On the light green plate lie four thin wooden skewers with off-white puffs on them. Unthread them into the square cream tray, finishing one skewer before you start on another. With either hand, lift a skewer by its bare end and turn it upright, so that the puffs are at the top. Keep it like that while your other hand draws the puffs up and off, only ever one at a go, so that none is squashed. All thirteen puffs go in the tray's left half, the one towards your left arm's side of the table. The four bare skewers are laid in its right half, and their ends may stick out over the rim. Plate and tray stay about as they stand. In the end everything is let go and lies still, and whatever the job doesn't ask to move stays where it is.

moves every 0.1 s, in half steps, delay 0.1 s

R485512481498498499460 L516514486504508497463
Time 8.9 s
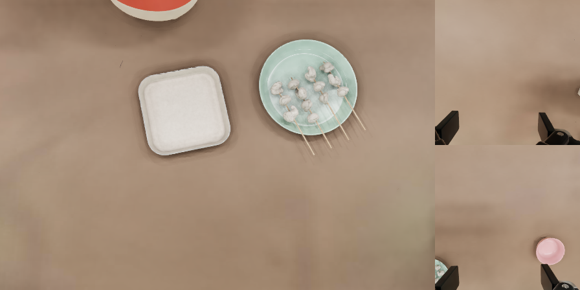C578 R634602392504600491600496501089e630548281 L371593392502600499599499512089e368547276

R467526463497496501460 L535528470507516495463
R439546429496490500460 L566552444512532488466
R417560403496488500460 L589570415519542485476
R403568380496486500461 L601582392522548482486
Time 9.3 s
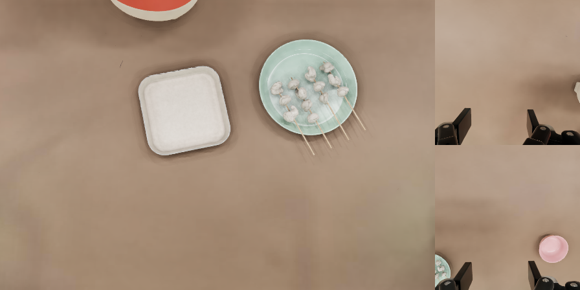C578 R629607388504599488600496505060e630548278 L377597391505600501600495503061e368546271

R400572368496488498471 L602590376525550481500
R401574362498488499482 L598594370527552482500
R406576362497488501492 L595596371527552482500
R408576362499488502500 L594596375529552483500
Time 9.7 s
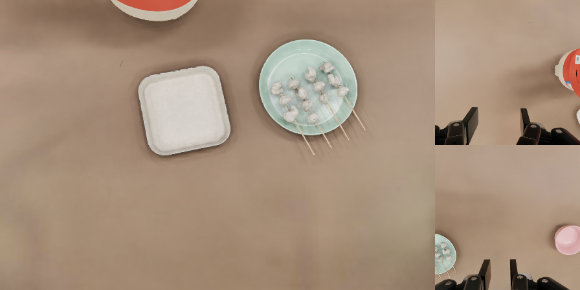C578 R614617372507598484599496514025e628545266 L394609378517598507596485476052e371543253

R407578364499490502500 L595596377529552481500
R405576368499490502500 L593594381529552481500
R404576370496490503500 L592592383528550480500
R405576372496490503500 L590590386529550478500
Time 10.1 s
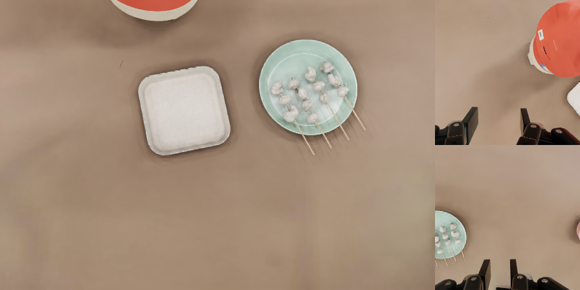C578 R599629354508598481597496522025e628543255 L411623362529595512584480450052e370545237

R408574374498490504500 L591588389529550478500
R408574376498490504500 L592586392529552478500
R408572376499490502500 L592586392528552480500
R407572378497490501500 L593584394528552480500
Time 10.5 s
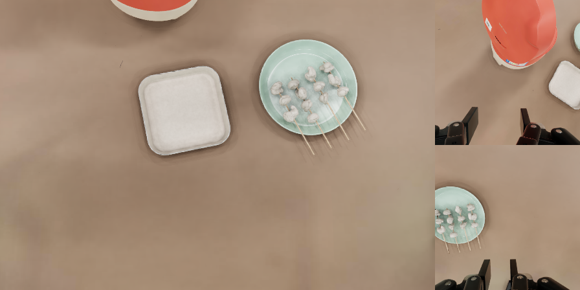C578 R583641336510597477595498530025e628543249 L427637347543589513565479427052e365547228

R408572380497490501500 L592584396526550479500
R407572382496490503500 L591582398526550479500
R408572385496490503500 L592584401526552479500
R407572387496490503500 L593586403526552479500
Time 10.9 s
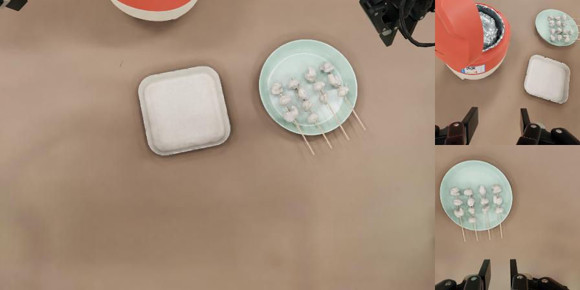C578 R569653318512596475592499538025e627543246 L443649332556582511541484410052e359547229

R404576388495490502500 L595590407525552481500
R411594400495492502500 L596594411524552483500
R420612413495494502500 L596596416523550485500
R448612443 L581582435521542488500
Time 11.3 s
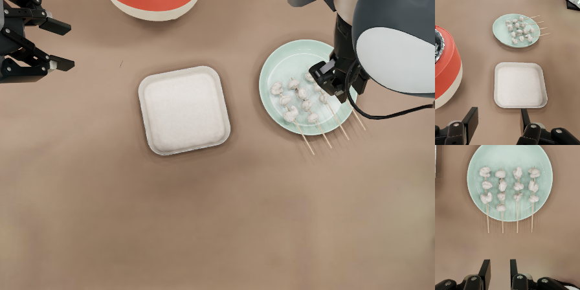C578 R555664302513596474589500545025e624544248 L458661315568574503514491401052e358545240

R468606466 L571568455518534491500
R482568487496504500500 L547542481513522495500
R488536496497506501500 L530522497508512497500
R491512500 L519508503504506497500
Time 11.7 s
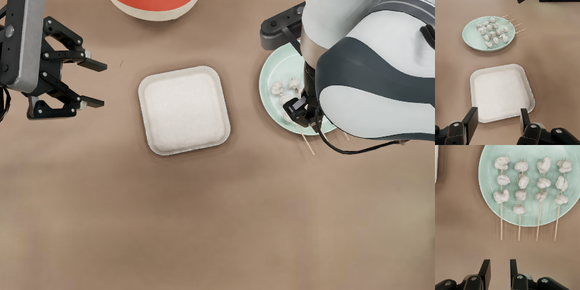C578 R551679296514595472588501547025e618544255 L467671307571571497497499400052e367543250

R492498503 L513498502
R492494503 L509496500
R492494503 L507496499
R493494501 L505498498
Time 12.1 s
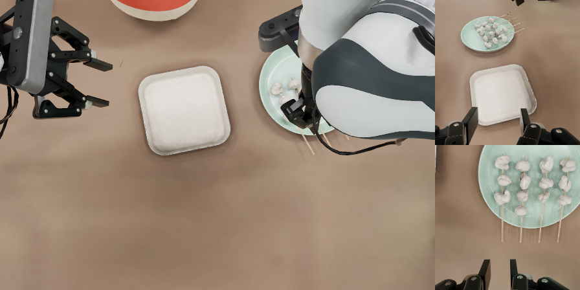C578 R551680296513595472589501546025e617545257 L468672308571571497496500400052e369543252

R495494502 L504498497
R496494500
R498494499
R499496497
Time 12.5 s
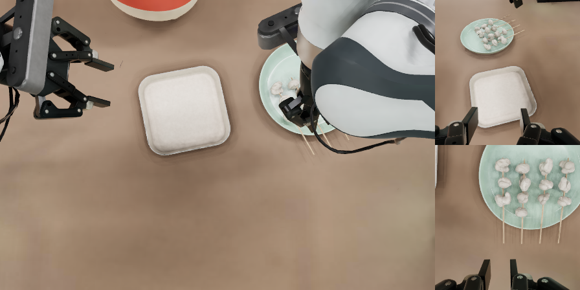C578 R550680296513595472589501545025e617545257 L469671307571570497495500400052e369543252

R502498496
R502498496
R502500496
R502500496
R504500497
R504500497
R504500497
R504500497
R506526492
R509552487
R512588481500502500500
R509616478500504500500
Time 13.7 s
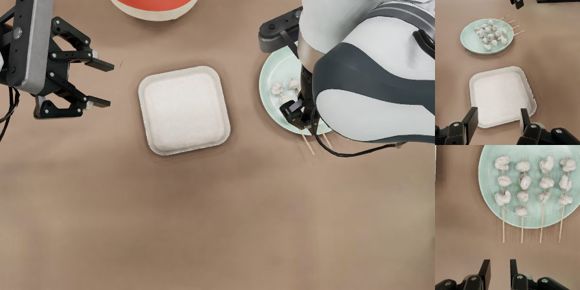C578 R551682295513595473589501545025e617545257 L469671307571570497495500400052e369543252

R508626475
R507628477498504499500
R504608482
R502592487
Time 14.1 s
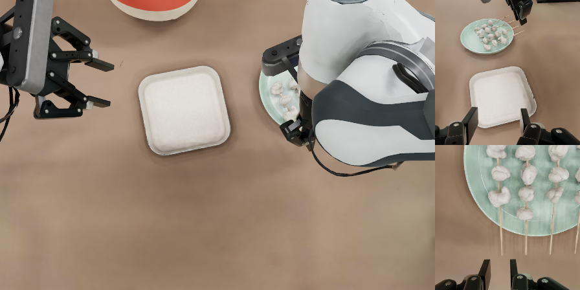C578 R553697291512595472591501542025e612547265 L469671307571570497495500400052e369543252

R501578489
R500570491
R500552496503498499475
R500536500503498499475
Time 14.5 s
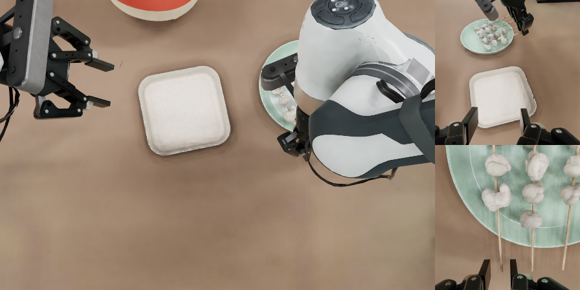C578 R554707288512595471591502541024e608550272 L469671307571570497495500400052e369543252

R498524504503498499478
R498518508503498499489
R498516508
R499514506
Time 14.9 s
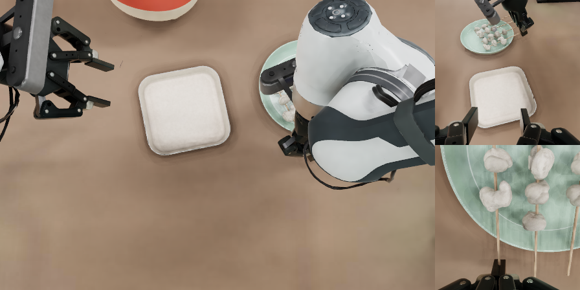C578 R554709288512595472591501541002e606551274 L469671307571570497495500400052e369543252

R498496504
R499478502
R499448502
R499420502
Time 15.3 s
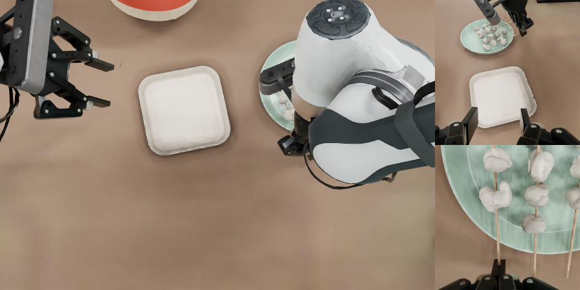C578 R553709288512595473591501542002e607550273 L469671307571570497495500400052e369543252

R500406500
R501402498
R501424494
R504446488
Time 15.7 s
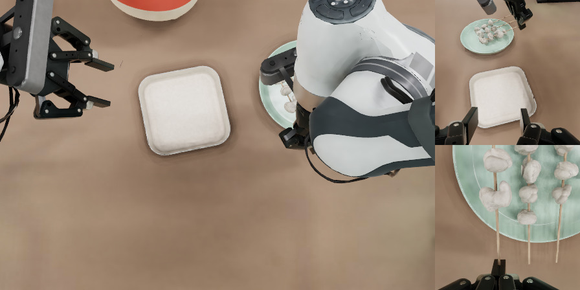C578 R553701290513596473591499541002e610548268 L469671307571570497495500400052e369543252

R503466486496496503498
R506476483494496504498
R506480483494496504498
R506482483495498502498
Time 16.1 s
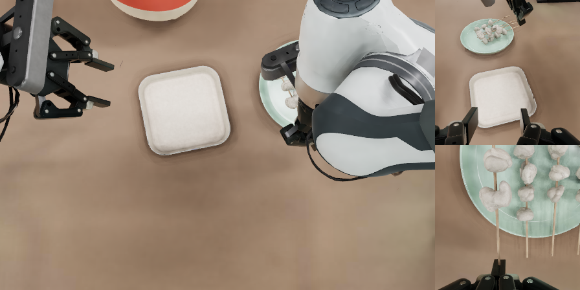C578 R553698290512596474591499541002e612547264 L469671307571570497495500400052e369543252

R506482487
R505486494
R505490498
R505496503
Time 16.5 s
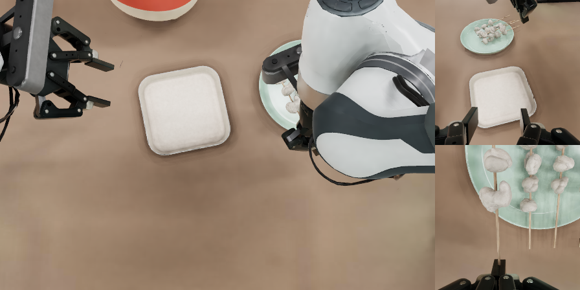C578 R553695288512595472591501542002e613546262 L469671307571570497495500400052e369543252

R504500504
R501504503
R499504502
R496504500
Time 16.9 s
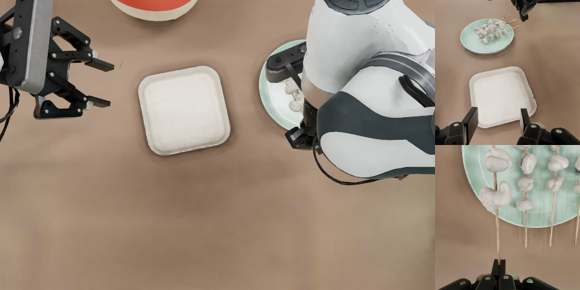C578 R554695289512595473591501542002e614546261 L469671307571570497495500400052e369543252

R496504500
R496504500
R496504500
R496504500
R496504500
R487500507502490505498
R479496516504480509498
R461488530510462516498
R447482543516448521498
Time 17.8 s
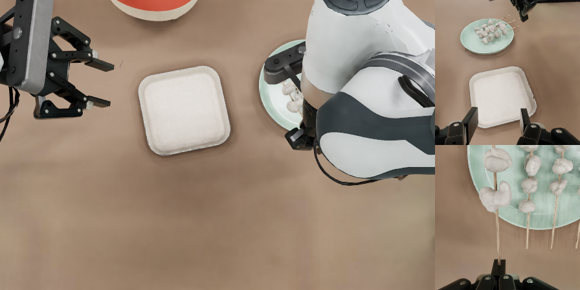C578 R553695289511596473588503547002e614546261 L469671307571570497495500400052e369543252

R438476552522438524498
R437474556524434528498
R437472556526430529498
R437470556526430529498
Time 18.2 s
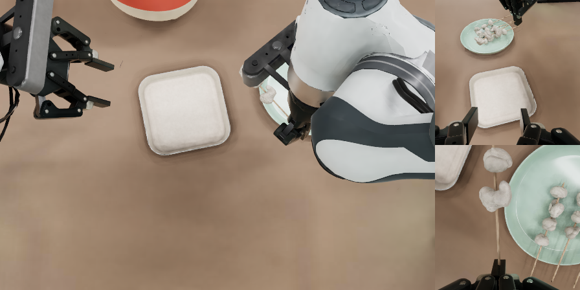C578 R544692296505598483571509570002e614546260 L469671307571570497495500400052e369543252

R439468555527430531498
R438468552525432535498
R442470549522434540498
R444474546520438546498
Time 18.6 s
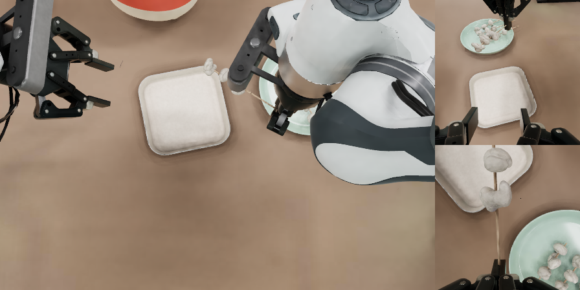C578 R534689303492599493541510591002e614546260 L469671307571570497495500400052e369543252

R456482539514448547498
R471490530513462538498
R478496527511468537498
R480498522510474529498
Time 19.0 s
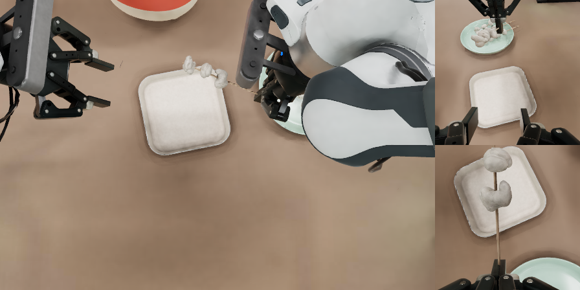C578 R527686309471595493515512598002e614546260 L469671307571570497495500400052e369543252

R480502522508476533498
R480504522507480530498
R473506527504478538498
R471504526502482532498
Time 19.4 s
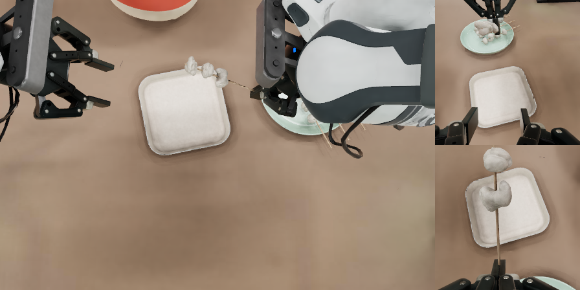C578 R525686310456589490502511599002e613546262 L469671307571570497495500400052e369543252

R465506530497478541498
R461508534494474553498
R460510540493470564498
R463514548491470567498
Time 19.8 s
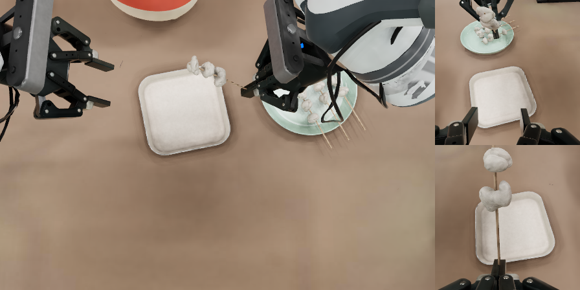C578 R520686311439577482487513598002e612547268 L469671307571570497495500400052e369543252

R463518551493470568498 L522486509
R462522546491470567498 L545474518
R459524542492470565498 L586450534
R461528539490470564498 L616434544
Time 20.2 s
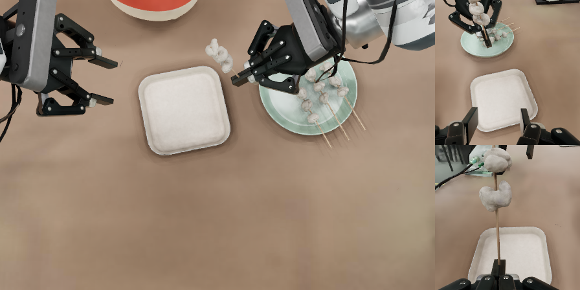C578 R516685316420550467467510594002e611553284 L472669308572569496494501400052e370543252

R467532530492474552498 L639426553
R477534524493476541498 L648424558498494504500
R487532513496482525498 L648434558499494506500
R493524505498486513498 L648444558500492504500
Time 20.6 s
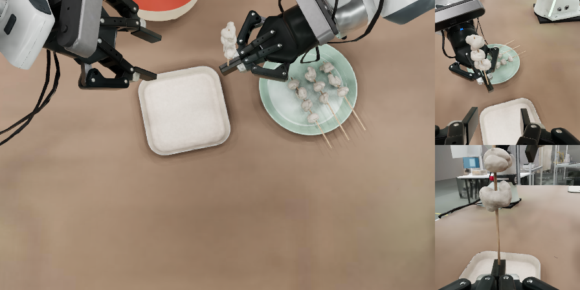C578 R511687320413525457456502590002e609564302 L489656314572569495492501400052e375544255

R500518500501490503498 L631476547498492504500
R504512496503492499498 L615504537498492504500
R508510493502492496498 L594532527498492504500
R510510489502492496498 L581546518498492504500
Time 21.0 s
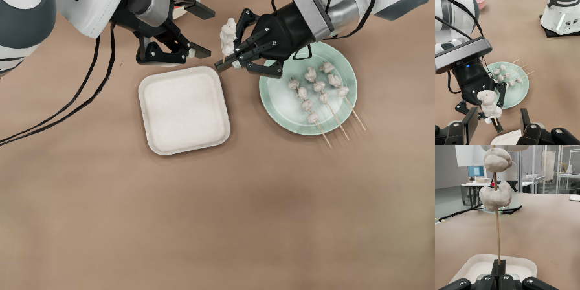C578 R509688321413521455454501589002e608569306 L507651320572569495492501400052e384545262

R509510491501494498498 L556536512499492502500
R507508495 L538520510500492500500
R504508497 L524504510499492497500
R501506498 L515494510499492497500
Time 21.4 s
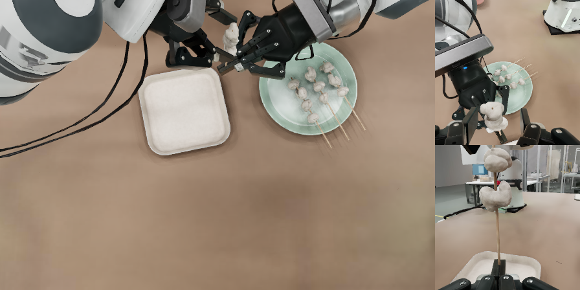C578 R510689321414521453452500588002e608569307 L513657321570571495492500400052e392548267

R498504499 L512492508501494498500
L510492507501494498500
L509496504501494498500
L506498501
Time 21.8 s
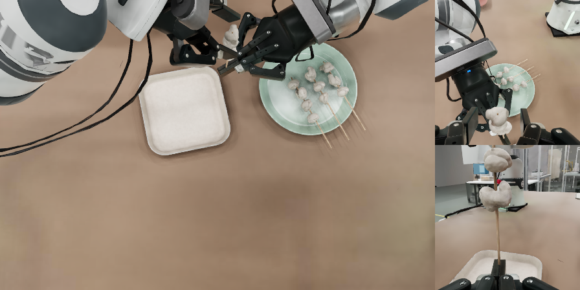C578 R510689320415522453451500587002e608569307 L515656321571570496494501400052e392548267

hold
hold
hold
hold
